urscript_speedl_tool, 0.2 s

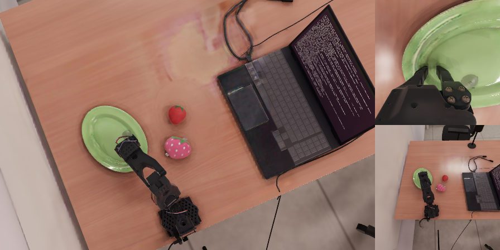R -167 1571 255, -1 100 0, -57 0 82, 11. Camera 1587, 0 98 21, 100 0 0

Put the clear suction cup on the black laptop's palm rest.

speedl(in_tool([0.000, 0.034, -0.059, 0.05, -0.01, 0.00]), a=5)
rq_move(230)
